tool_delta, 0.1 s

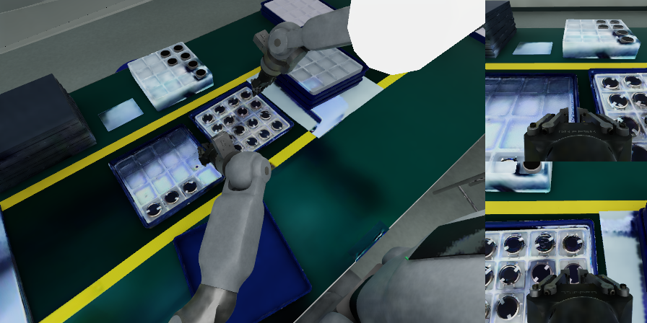R 48 680 700, -22 93 31, 80 -1 60, 14. L -137 683 465, -50 58 65, 79 0 61, 15. Camera 760, 0 86 51, 100 0 0

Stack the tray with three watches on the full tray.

R483431492502503499501 L504437500500500500501
